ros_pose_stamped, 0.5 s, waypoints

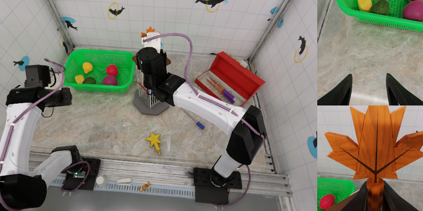R 382 14 363, 99 13 -11, 13 -99 1, 15. L 231 356 199, 55 12 -83, 21 -98 0, 40. Camera -156 -47 829, 52 2 -85, 8 -100 2
right_pose: {position: {x: 0.3819, y: 0.0137, z: 0.3629}, orientation: {x: -0.745, y: -0.053, z: -0.664, w: 0.038}}
right_gripper: {position: 0.0153}
left_pose: {position: {x: 0.2307, y: 0.3563, z: 0.1989}, orientation: {x: -0.951, y: -0.102, z: -0.292, w: 0.031}}
left_gripper: {position: 0.0400}

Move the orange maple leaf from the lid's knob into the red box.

right_pose: {position: {x: 0.3831, y: -0.0013, z: 0.3979}, orientation: {x: -0.776, y: -0.097, z: -0.623, w: 0.029}}
right_gripper: {position: 0.0084}
left_pose: {position: {x: 0.2304, y: 0.3568, z: 0.1997}, orientation: {x: -0.949, y: -0.102, z: -0.295, w: 0.035}}
left_gripper: {position: 0.0405}
